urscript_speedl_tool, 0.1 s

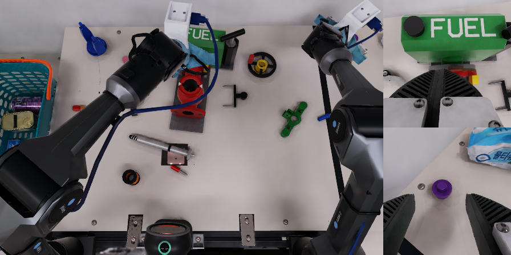R 440 656 457, 65 60 46, 59 -1 -81, 59. L -23 578 357, 12 84 54, 99 -3 -17, 0. Camera 709, -1 96 28, 100 1 0

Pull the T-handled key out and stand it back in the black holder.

speedl(in_tool([0.000, 0.000, 0.000, 0.00, 0.00, 0.00]), a=5) # right
rq_move(98) # right
speedl(in_tool([-0.013, -0.001, 0.031, -0.01, -0.01, -0.03]), a=5) # left
rq_move(255) # left
